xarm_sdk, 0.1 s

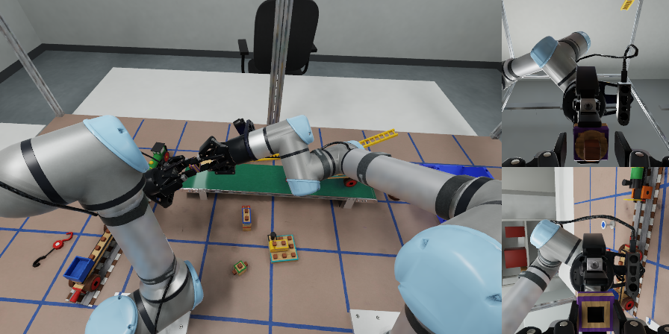R 380 231 354, -7 90 -43, 1 -43 -90, 31. L 379 246 346, 11 -90 43, 99 10 -5, 48. Camera -110 57 897, 67 3 -74, 6 -100 1
right.set_servo_cartesian([379.6, 230.7, 354.4, -115.2, 1.5, 4.0])
right.set_gripper_position(301)
left.set_servo_cartesian([379.1, 246.4, 346.4, -6.7, 64.4, -90.5])
left.set_gripper_position(461)

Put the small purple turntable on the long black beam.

right.set_servo_cartesian([379.9, 230.7, 354.3, -115.1, 1.5, 4.1])
right.set_gripper_position(0)
left.set_servo_cartesian([378.9, 244.3, 348.3, -5.7, 64.8, -89.5])
left.set_gripper_position(72)
